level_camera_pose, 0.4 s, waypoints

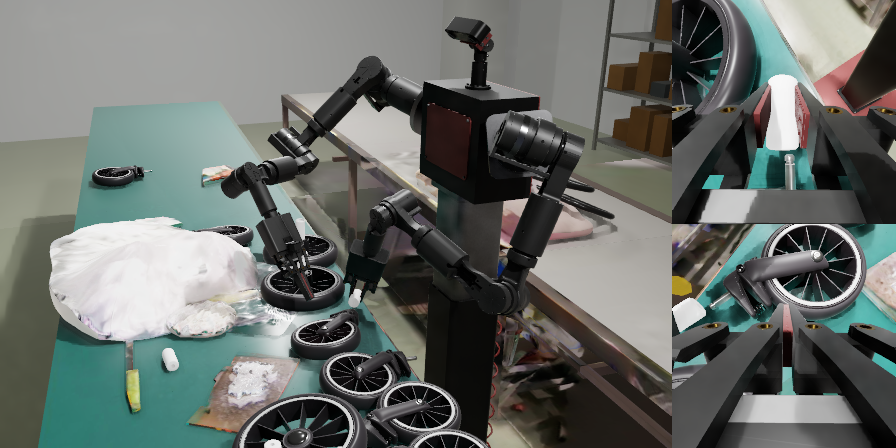R -71 805 1684, 43 76 -48, -75 0 -67, 0. L 56 851 1778, -13 81 57, 94 28 -19, 20. Camera 897, 0 34 94, 100 0 0
R482701671543576452425500433000 L514713694487581557594528481020

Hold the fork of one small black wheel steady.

R482701671543576452426500433000 L514715694487581557594528482014
